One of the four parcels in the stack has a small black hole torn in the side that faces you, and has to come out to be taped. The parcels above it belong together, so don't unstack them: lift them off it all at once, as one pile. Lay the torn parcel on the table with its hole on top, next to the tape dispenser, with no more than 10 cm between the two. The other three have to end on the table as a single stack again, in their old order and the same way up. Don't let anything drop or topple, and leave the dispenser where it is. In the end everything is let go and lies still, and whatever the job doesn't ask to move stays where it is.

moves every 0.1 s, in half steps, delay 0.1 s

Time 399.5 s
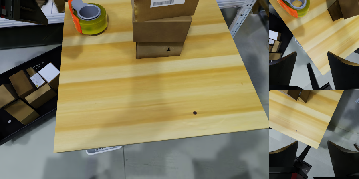C562 R578564320460577549586513549078 L440574336546572551586478454078

R470504531518464516500 L576522524510532478500
R467500536522462517500 L578526520510534478500
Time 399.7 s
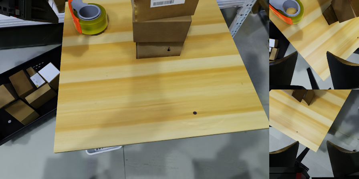C562 R576566323452574547580515559073 L447577340555567550580475446074

R462496539526460518500 L581526521513534477500
R465494536525464515500 L569522513510530480500
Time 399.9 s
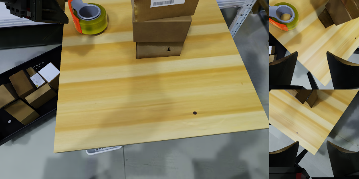C562 R575566325448572546576515564073 L450579342559564549577473442074

R461492541527462516500 L572526510508532477500
R456490546532458517500 L577524515511534474500
